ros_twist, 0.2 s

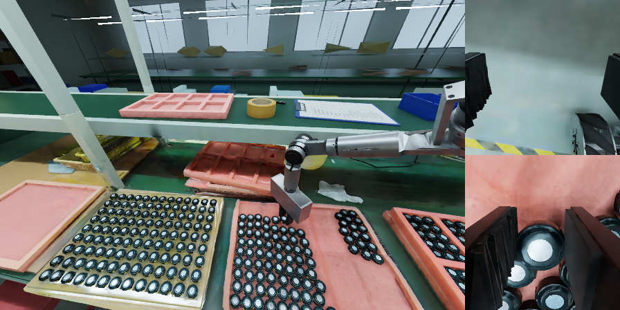R 724 -187 44, 4 -10 -99, -90 -44 1, 28. L 404 450 -331, 22 1 -97, 1 -100 -1, 72. Base. Camera 367 -1 585, 82 2 -57, 1 -100 -2

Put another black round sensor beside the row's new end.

right_twist: {linear: {x: -0.001, y: -0.002, z: -0.010}, angular: {x: 0.00, y: 0.02, z: 0.00}}
right_gripper: {position: 0.023}
left_twist: {linear: {x: 0.000, y: 0.000, z: 0.000}, angular: {x: 0.00, y: 0.00, z: 0.00}}
left_gripper: {position: 0.072}
cmd_vel: {linear: {x: 0.000, y: 0.000}, angular: {z: 0.00}}
